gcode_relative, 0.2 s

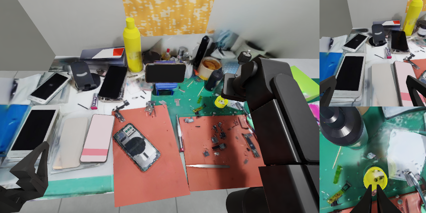R 622 -273 60, 32 -7 -94, -23 -97 -1, 6. L 441 242 148, 94 2 -35, 2 -100 0, 99. Camera 364 -4 422, 52 -9 -85, -6 -100 7

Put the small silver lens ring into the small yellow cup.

T1 G91 G1 X-0.4 Y0.5 Z-2.9 A0.2 B0.4 C0.0 S1.2
